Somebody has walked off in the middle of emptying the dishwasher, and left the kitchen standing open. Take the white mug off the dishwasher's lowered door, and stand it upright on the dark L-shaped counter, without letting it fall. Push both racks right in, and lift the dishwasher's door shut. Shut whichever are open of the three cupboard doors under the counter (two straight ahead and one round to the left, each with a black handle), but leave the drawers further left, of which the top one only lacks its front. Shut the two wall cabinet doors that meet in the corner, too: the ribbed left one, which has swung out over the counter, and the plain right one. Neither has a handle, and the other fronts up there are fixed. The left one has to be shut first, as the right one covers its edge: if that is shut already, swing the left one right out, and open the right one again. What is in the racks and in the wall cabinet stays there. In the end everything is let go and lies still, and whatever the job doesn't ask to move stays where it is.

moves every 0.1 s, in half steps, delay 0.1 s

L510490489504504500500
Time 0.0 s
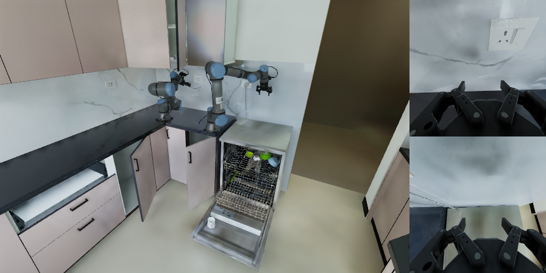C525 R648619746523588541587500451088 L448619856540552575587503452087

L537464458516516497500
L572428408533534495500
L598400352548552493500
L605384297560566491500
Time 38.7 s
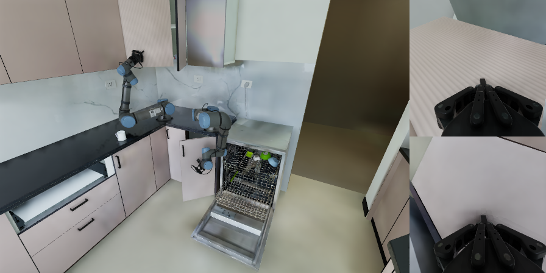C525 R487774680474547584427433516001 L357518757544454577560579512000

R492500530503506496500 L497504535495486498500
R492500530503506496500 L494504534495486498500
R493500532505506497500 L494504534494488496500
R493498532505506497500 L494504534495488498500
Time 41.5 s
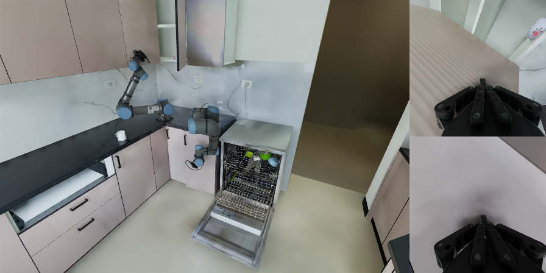C525 R486774709499537593423440523001 L342522787499470595560576524000

R502500510502502499500 L494502507497496499500
R501500511 L494502507
R501500511 L492500506499496498500
R501500506500502500500 L496500506
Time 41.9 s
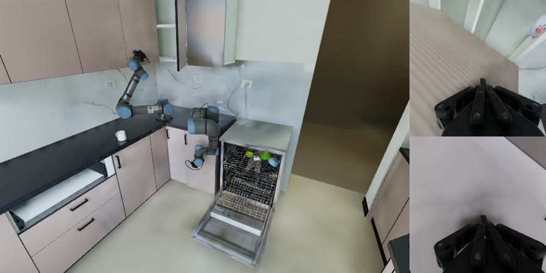C525 R486774711500536593423440524001 L341523788497471596560576525000

R501500506 L495500504497496499500
R501498506502502499500 L495500504
R502500504 L497502504
R501498506 L497500504
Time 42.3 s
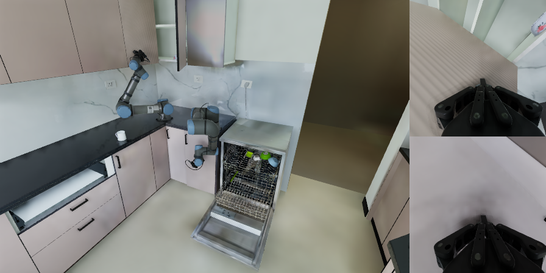C525 R486774712501536593423440524001 L340523789495472596560576525000

R503500505 L497502504498498501500
R501500506499502498500 L495500504
R501500506 L495500504
R501500506 L495500504499498498500
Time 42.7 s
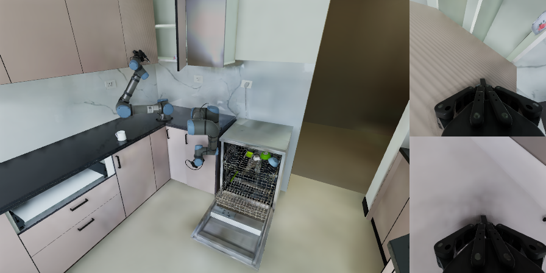C525 R487774713503536593423441525001 L339523789495473596560576525000

R500500504 L495502504
R501498506502500499500 L495502503497496499500
R501498506 L493502503
R501498506 L492502502
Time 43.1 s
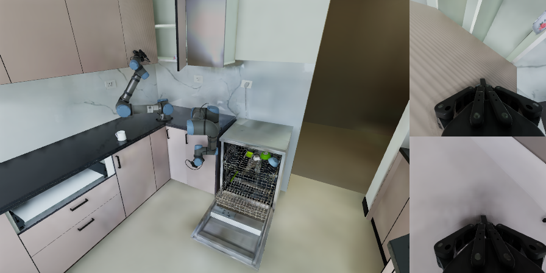C525 R487774714503536593423441525001 L340523790494473596560576525000

L492502502
L491502500
L492500502
R500500500 L500500500
